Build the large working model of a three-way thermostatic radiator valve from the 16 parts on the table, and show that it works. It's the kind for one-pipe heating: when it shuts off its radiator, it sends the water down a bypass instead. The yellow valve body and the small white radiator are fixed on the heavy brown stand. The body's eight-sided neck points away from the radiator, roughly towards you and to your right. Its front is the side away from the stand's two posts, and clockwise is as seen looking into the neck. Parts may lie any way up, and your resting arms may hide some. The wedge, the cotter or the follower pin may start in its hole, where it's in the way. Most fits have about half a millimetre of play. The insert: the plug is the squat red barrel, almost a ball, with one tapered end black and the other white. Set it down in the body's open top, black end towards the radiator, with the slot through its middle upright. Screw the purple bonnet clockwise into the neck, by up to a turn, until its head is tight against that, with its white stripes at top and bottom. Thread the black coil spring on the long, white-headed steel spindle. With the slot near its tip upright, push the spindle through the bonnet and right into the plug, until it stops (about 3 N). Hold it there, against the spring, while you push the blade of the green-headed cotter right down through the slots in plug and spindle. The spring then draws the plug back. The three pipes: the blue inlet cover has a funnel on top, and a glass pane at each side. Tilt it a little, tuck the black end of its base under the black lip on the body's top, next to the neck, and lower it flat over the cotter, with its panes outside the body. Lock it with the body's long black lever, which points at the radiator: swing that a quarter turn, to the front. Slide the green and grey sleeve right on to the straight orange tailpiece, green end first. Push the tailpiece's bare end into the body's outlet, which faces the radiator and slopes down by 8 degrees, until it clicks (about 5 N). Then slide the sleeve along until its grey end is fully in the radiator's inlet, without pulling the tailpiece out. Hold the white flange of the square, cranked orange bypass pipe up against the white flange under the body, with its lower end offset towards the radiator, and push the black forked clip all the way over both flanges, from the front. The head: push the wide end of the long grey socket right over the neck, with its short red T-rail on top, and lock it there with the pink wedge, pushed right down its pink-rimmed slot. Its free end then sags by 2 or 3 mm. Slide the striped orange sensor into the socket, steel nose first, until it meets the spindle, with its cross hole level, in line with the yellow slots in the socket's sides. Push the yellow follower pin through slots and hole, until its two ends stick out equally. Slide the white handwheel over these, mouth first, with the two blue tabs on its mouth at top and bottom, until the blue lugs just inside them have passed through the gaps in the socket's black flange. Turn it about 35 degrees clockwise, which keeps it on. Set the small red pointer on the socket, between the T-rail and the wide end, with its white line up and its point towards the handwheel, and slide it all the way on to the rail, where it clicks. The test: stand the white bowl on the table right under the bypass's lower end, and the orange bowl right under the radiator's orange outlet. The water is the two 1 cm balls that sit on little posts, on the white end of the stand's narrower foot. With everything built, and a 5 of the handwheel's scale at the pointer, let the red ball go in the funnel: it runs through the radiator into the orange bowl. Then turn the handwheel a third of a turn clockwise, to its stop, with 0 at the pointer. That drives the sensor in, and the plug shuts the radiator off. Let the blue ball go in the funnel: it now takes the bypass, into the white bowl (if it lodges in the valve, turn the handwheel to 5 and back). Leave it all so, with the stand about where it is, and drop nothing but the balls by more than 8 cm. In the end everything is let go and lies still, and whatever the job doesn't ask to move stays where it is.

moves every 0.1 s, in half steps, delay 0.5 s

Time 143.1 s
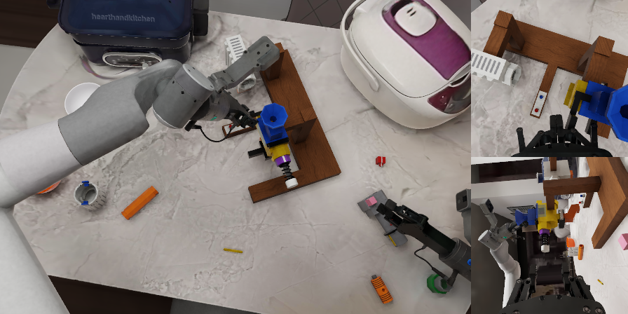C572 R577695289418497557495600498033e623656184 L505686337538586534568500426000e411626276

hold
hold
hold
hold
R483508493495492493515 L492480491
R465518485490484486515 L483462485
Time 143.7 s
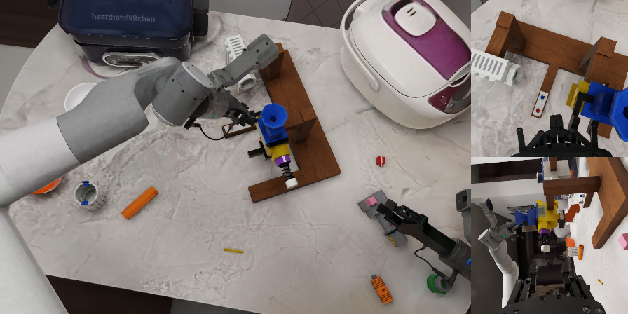C572 R577695289418497557495600498033e623655184 L505685338537586534568500426000e411623275

R446534468482472475510 L447466464498500502500
R436548454476466463500 L416482445495498507500e434476446
R448550442477462457500e515442530 L401512437493498507540e427486437
R463550433477462457500 L401532437495498507540
R487550431480464455500 L402548435493498507533
R501544429482466454500 L406552436493498507514
R528544435486468450500 L408558436491498508500
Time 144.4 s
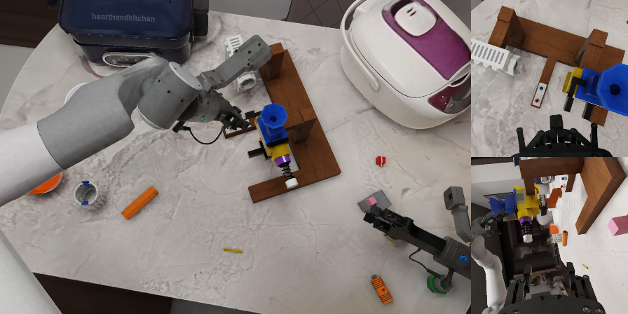C572 R570701285412515545511599487047e625652186 L498680332536587532567500426000e406621271

R543540442491470447500 L408564436491498508500
R568536454497474444500 L411568438491498508500
R581530460499478443500 L413572437491496506500e459530422
R600520465498482441500 L417576437491496506500e465530421
R610510464499482443500 L417574441493498505500
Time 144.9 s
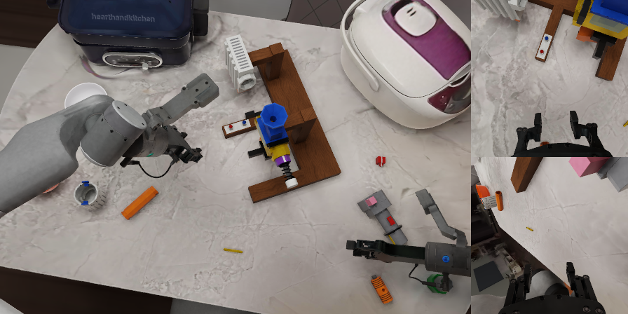C572 R567716266421561507559578480047e627637192 L471691315529592528568501427039e388625253

R616496469501486447500e470392513 L419576440493498505500
R615486471502488451500e466408504 L421580438491496506500
R614476467501492457500 L441566451492496503500
R608470466502496465500 L459550462492498503500
R585476484508500476500 L481526481
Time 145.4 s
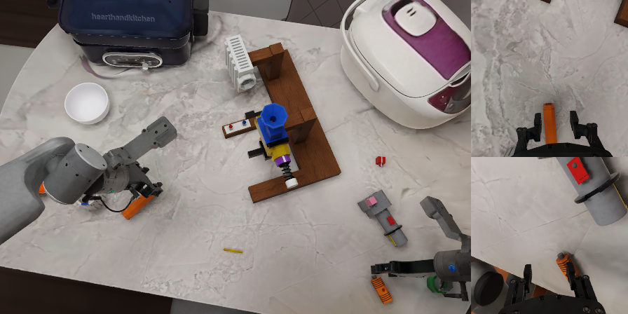C572 R589723256462592494593537494047e625618195 L449708301522595523569502427040e378633234

R560484504514502484500e495500454 L494508491
R527492506509502492500e504516465
R501498506
R496500501
R496502499
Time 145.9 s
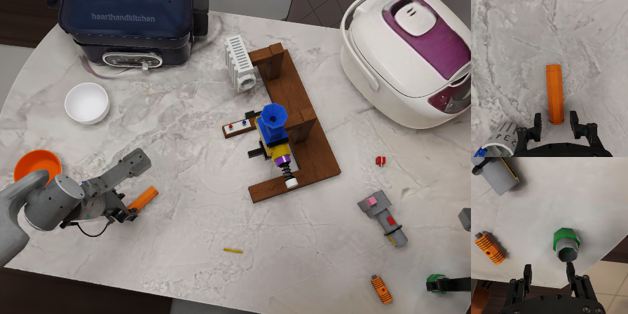C572 R615718250495600495600505501047e618600194 L436722292518597519570501428040e375638222

R496502499
R496502499
hold
hold
hold
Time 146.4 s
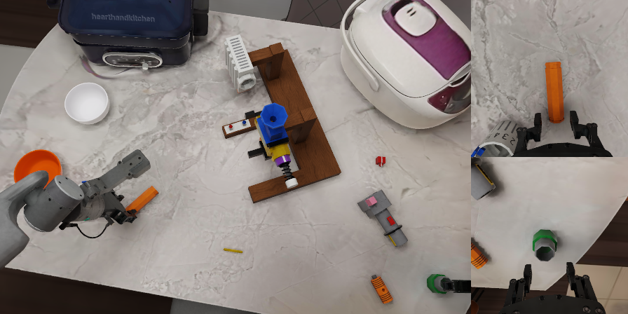C572 R620716251500600500600500500047e618600189 L436722291518597518570500428040e375638221

R498522500502506500500 L505522503
R496540501504512499500 L507538505
R493534497502508502500 L504534499
R495528497500506500500e514534490 L502528500
R498528500502508500500e516536487 L505528503
R492526503504508501500 L504526501
R500518502502506500500 L502522502
R500514500 L502516502
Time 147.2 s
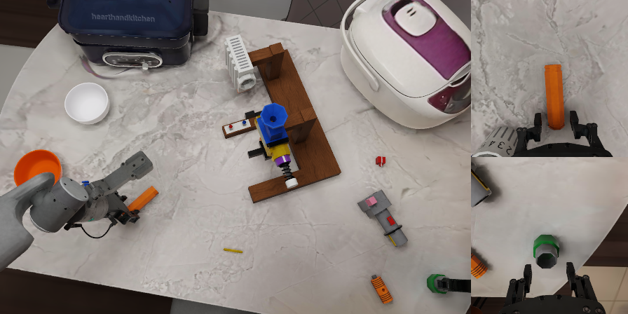C572 R620721251500600502600500495047e619603189 L437727292518597519570500429040e375638223

R500512500500502500491 L502514502498498500492
R502512502502502500491 L500514502500498500492
R502512500500502500493e507520493 L500514502500500500494
R504512499e507522493 L500512500
R501512504 L500512502
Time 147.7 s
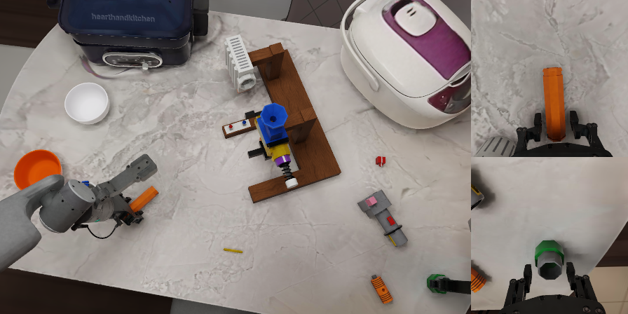C572 R619727251500600503599500490047e622609188 L437732292518597518570500429040e376637227

R502506502502500500461 L500508502500500502467
R502502502500500500461 L500504500500500502467
R504500501500500498468 L500502500500500500475
R504500499500500498468 L500502500500500500474
R502500500500500500468 L500502500500500500474
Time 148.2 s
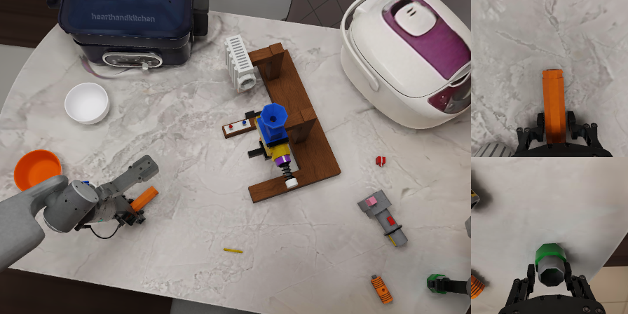C572 R618730251500600503599500488039e623612188 L438735293519597518571500429032e376637229

hold
hold
hold
hold
R498478500502498500490 L502480498500502500490
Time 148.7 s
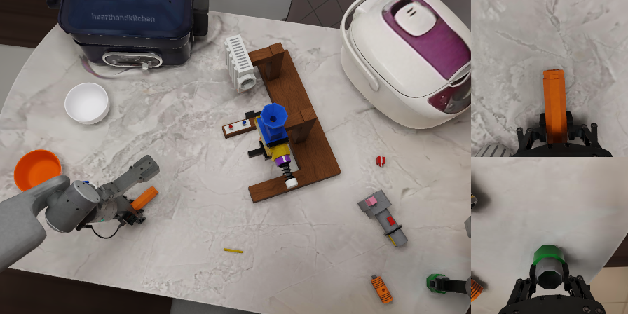C572 R618730251500600503599500488033e623612187 L438736293518597518571500429026e376637230

R496458503504498501490 L504458497
R454452514520484513490 L546440496502522500490
R414458522536472522490 L587436490504542497490
R394468521541468528490 L611442484504554497490
R392476522541466530490e484496454 L612450482502556500490
R388480520543466529490e494514461 L612454482502558500490
R387478527546468531490 L612456482504556497490
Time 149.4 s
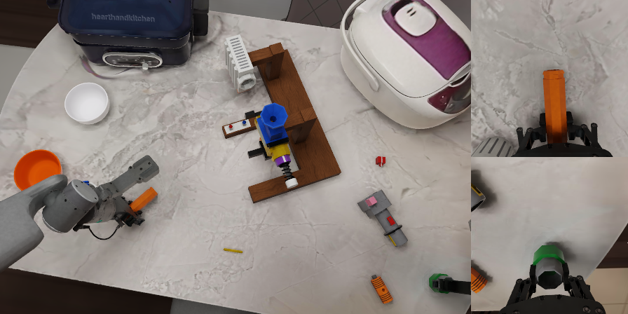C572 R617726252498600507600503492033e621609186 L439731291518597516568500427026e377637230

R386480523544466531490 L612456482504556497490
R388480520542466532490 L614456479504558499490
R386480521542466532490 L613456484504556499490e584464590
R388482522543466529490 L612456482504556499490e591466582
R388482522543466529490 L589466485502542498490
